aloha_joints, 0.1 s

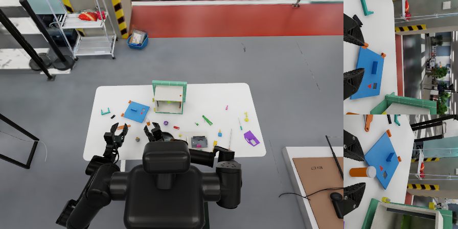R joints -35 -20 82 -96 -48 5 -50, 458 132 73, 84 41 -35, 44 -90 0, 40. L joints 30 35 1 -115 31 2 8, 452 314 93, 96 -9 -26, -9 -100 1, 42. Camera -122 -30 1256, 49 1 -87, 1 -100 -1
[0.518, 0.612, 0.018, -2.006, 0.546, 0.033, 0.143, 0.44, -0.608, -0.346, 1.439, -1.678, -0.834, 0.080, -0.876, 0.43]

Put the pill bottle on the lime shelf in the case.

[0.518, 0.612, 0.018, -2.006, 0.546, 0.033, 0.143, 0.43, -0.609, -0.300, 1.434, -1.576, -0.825, 0.044, -0.830, 0.43]
